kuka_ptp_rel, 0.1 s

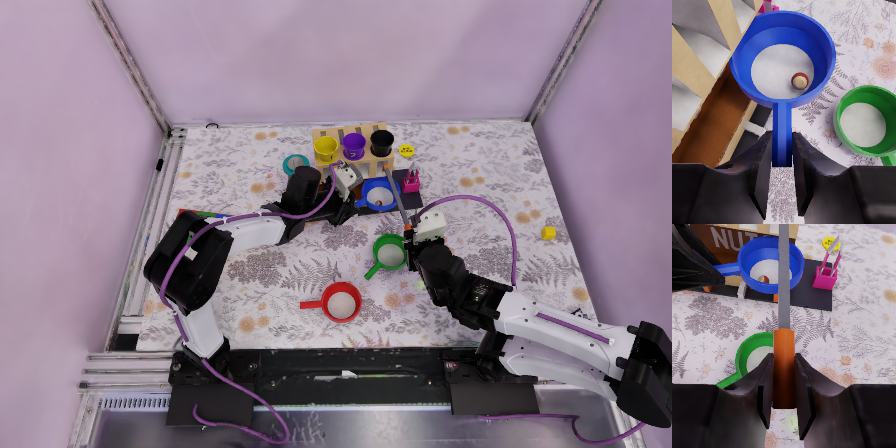R joints 55 50 25 3 40 9, 247 -137 180, 94 21 -28, 25 -97 9, 18. L joints -34 102 56 20 23 11, 367 -13 121, 47 -79 -41, -86 -51 0, 16. Camera -180 15 967, 50 2 -86, 0 -100 -2

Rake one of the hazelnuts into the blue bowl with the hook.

R: PTP_REL {A1 -0.07, A2 0.16, A3 0.13, A4 0.04, A5 -0.02, A6 -0.01}
R: GRIP(0.0)
L: GRIP(0.0)
